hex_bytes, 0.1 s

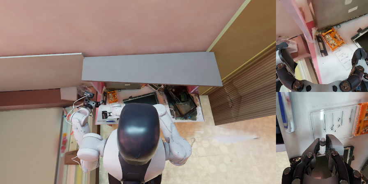R -201 1279 245, -20 97 16, -13 -19 97, 12. L -338 1103 331, 26 55 79, 95 2 -33, 120. Camera 1342, 0 95 33, 100 0 0

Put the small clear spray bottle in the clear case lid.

82B7E685C804807802FFF800800800800800800000
